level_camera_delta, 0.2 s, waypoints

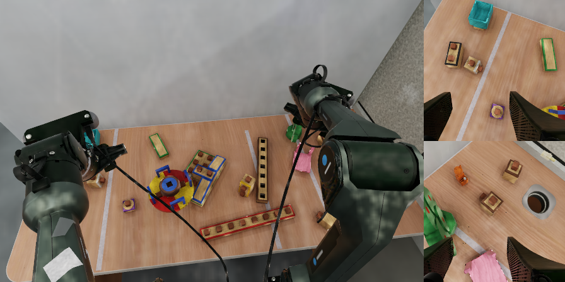R 296 537 443, 42 87 26, 71 -13 -69, 53. L -263 458 271, -25 85 46, 88 0 48, 58. Camera 657, 0 80 60, 100 0 0

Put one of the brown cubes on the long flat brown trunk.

R569498531520528488501 L500500500500500500502
